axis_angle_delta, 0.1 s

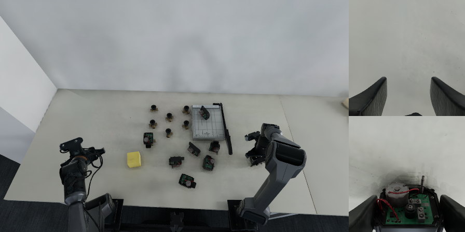R 267 -417 -3, -22 -8 -97, 34 -94 0, 64. L 197 386 171, 58 28 -77, 44 -90 0, 45. Camera -94 -2 937, 54 2 -84, 4 -100 0

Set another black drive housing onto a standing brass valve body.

right position: 0.3 0.1 1.4; rotation: -0.30 -0.93 0.19 0.7; gripper: 5.1
left position: 0.0 0.0 0.0; gripper: 4.5
